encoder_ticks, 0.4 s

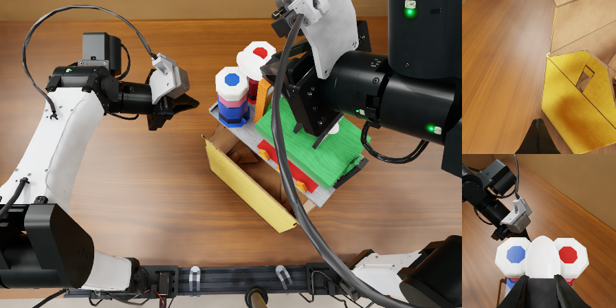R joints 35 92 141 -83 -7 -7, 266 -28 483, 57 58 -58, 72 -70 1, 20. L joints 0 98 80 -54 58 67, 354 101 225, 15 -85 -50, -98 -19 2, 0. Camera 61 29 791, 31 -1 -95, -2 -100 0
2452,3100,3648,1100,1968,1964,20,2053,3164,2954,1437,2704,2813,0

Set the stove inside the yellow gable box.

2462,3049,3542,1158,1995,1983,8,2053,3164,2954,1437,2704,2813,0
